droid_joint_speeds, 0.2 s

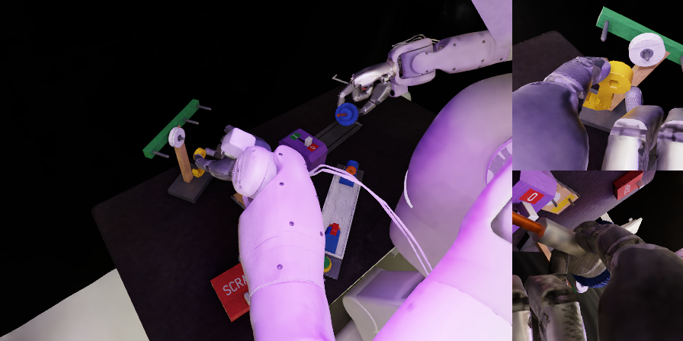R joints 88 -66 -11 106 -79 5 8, 410 -97 194, -17 62 -77, -97 -24 1, 14, tips -52 -84 193, -48 -103 193, -28 -77 100, -9 -79 93, 10 -87 83. L joints 5 -74 76 124 127 2 27, 470 338 263, 90 44 -4, 40 -84 -36, 24, tips -48 80 195, -48 113 196, -23 75 103, -3 77 97, 16 85 87. Camera 59 525 703, 52 -42 -75, -63 -78 -1

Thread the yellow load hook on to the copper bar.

[0.00, 0.00, 0.00, 0.00, 0.00, 0.00, 0.00, 1.00, 0.000, 0.000, 0.000, 0.000, 0.000, 0.000, 0.000, 0.000, 0.000, 0.000, 0.000, 0.000, 0.000, 0.000, 0.000, 0.19, 0.02, -0.24, -0.03, -0.54, -0.11, -0.04, 1.00, 0.000, 0.000, 0.000, 0.000, 0.000, 0.000, 0.000, 0.000, 0.000, 0.000, 0.000, 0.000, 0.000, 0.000, 0.000]
